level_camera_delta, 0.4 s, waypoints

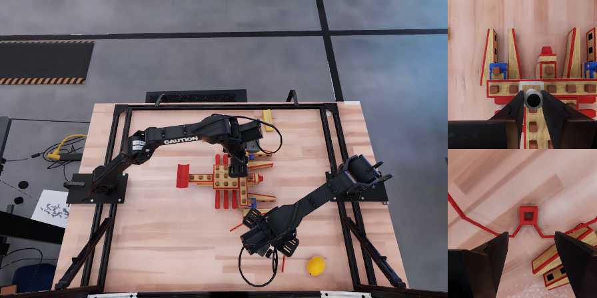R 146 932 113, 0 100 0, -80 0 60, 48. L 68 867 361, 34 94 0, 0 0 -100, 18. Camera 1024, 0 91 42, 100 0 0

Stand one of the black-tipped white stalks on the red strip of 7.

R500500500500500500499 L501506497500500500482
